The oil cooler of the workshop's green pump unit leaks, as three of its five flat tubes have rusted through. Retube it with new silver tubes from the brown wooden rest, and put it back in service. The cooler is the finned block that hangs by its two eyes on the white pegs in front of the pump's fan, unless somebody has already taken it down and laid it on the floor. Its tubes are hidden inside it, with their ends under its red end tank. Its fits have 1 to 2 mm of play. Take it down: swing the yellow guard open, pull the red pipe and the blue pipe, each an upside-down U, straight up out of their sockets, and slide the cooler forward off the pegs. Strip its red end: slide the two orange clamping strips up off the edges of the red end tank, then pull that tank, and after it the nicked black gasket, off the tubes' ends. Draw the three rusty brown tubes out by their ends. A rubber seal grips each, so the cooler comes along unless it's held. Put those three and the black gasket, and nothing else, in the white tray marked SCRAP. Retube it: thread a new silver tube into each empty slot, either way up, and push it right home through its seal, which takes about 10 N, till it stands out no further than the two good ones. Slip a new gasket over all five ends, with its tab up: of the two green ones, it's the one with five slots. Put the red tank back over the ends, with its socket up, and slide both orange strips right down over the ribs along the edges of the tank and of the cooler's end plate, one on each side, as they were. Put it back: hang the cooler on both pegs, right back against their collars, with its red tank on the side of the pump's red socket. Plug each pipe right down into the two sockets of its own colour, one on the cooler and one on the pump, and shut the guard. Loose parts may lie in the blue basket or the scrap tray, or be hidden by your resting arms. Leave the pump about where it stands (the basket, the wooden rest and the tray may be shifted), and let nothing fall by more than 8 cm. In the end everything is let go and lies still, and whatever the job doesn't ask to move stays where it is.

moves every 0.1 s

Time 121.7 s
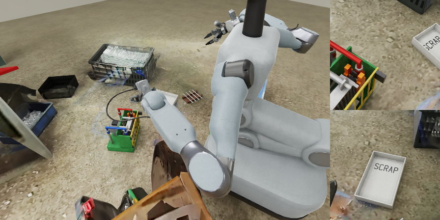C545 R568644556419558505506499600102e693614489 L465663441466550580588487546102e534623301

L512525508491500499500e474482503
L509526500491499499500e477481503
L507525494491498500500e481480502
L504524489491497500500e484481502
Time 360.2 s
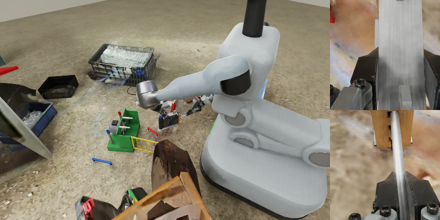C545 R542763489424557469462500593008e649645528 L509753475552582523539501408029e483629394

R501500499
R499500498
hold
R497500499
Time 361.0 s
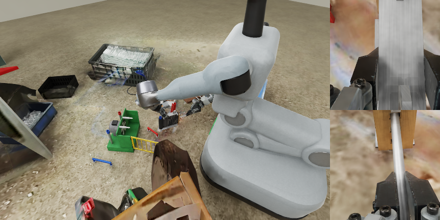C545 R541764488424557469463500593008e648646528 L509753475552582523539501408029e483629394

R496499499
R498499500
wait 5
R495499499500499500507
R492499498
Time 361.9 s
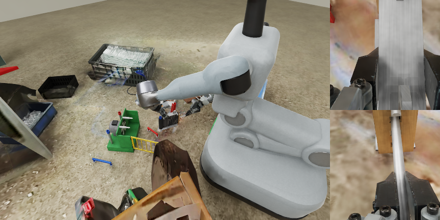C545 R539763488424557469462500593008e648647528 L509753475552582523539501408029e483629394

R488499496
R488500495
R487500495
R488500495
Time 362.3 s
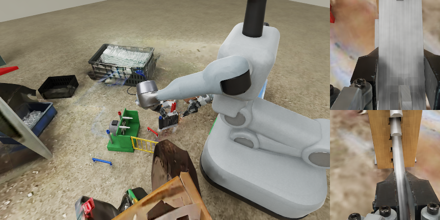C545 R534763486424557469462500592009e646649527 L509753475552582523539501408029e483629394

R487500494
R487501494
R487500494
R487500495
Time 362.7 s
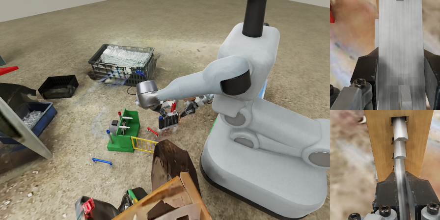C545 R529763483424557468462501592009e643651526 L509753475552582523539501408029e483629394

R487500496
R492500497500500501520
R497500499500500501520
R500501500500500500516
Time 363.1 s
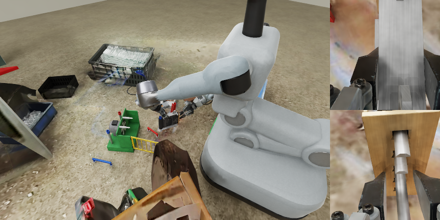C545 R526763482424557468461500592024e642653525 L509753475552582523539501408029e483629394

R500500500500500500505
hold
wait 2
R505500503
R511501505
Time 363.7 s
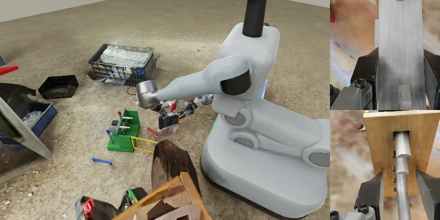C545 R526763482424557468461500592028e642652525 L509753475552582523539501408029e483629394

R515502507
R517504507
R515504506
R514504505
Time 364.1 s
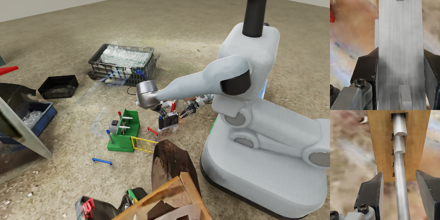C545 R531763484424556468461500592028e644650526 L509753475552582523539501408029e483629394

R511503504e501494505
R511503505e501494506
R510503505
R510503505
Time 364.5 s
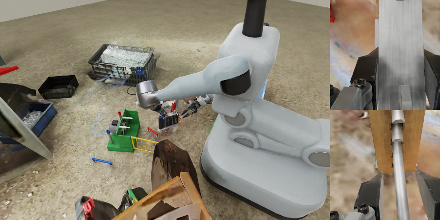C545 R533763485423556468461500592028e644649528 L509753475552582523539501408029e483629394

R511503504
R512504504
R511504503
R510504503
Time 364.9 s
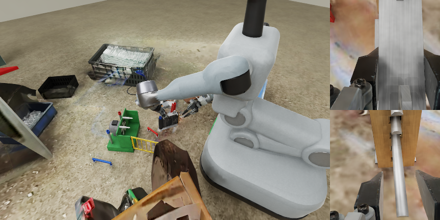C545 R535763486423556468461500592028e645648528 L509753475552582523539501408029e483629394

R510504503
R510504504
R510504504
R510504504
